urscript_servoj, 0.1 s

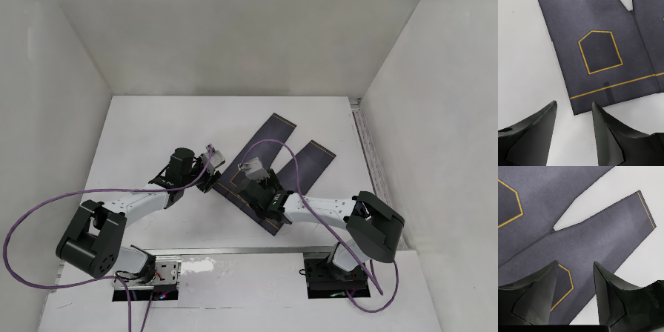R joints 59 89 47 -12 52 13, 276 -103 104, 85 -10 -51, 19 -85 49, 41. L joints -28 82 37 10 21 21, 315 96 96, 53 -65 -55, -81 -57 -11, 40. Camera -133 8 955, 49 -4 -87, -3 -100 3
servoj([1.0230, 1.5482, 0.8122, -0.2050, 0.9047, 0.2294]) # right
rq_move(134) # right
servoj([-0.4865, 1.4242, 0.6440, 0.1828, 0.3618, 0.3590]) # left
rq_move(139) # left

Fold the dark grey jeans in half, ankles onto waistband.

servoj([0.9150, 1.6228, 0.8999, -0.1131, 0.8479, 0.2699]) # right
rq_move(128) # right
servoj([-0.4790, 1.4830, 0.7655, 0.0215, 0.3175, 0.1224]) # left
rq_move(123) # left
